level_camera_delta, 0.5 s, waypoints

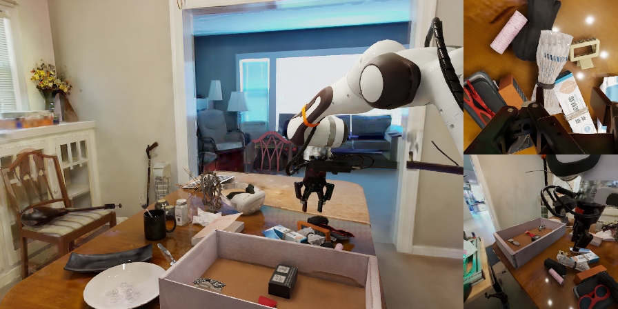R 279 398 1033, -7 99 -14, -98 -9 -18, 53. Camera 539, 0 19 98, 100 1 0

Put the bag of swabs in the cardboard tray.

R510518519496513498499
